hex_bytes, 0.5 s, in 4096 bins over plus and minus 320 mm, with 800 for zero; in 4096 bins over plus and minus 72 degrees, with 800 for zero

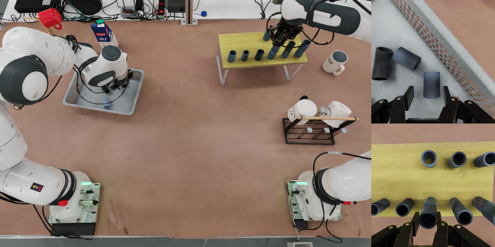R 394 779 681, 0 100 2, 100 0 8, 32. L -347 1019 618, -16 97 20, 76 -1 65, 54. Camera 1046, -1 93 36, 100 1 0

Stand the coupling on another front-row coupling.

7F88018007FF8037FAFF27FE802803800800800649
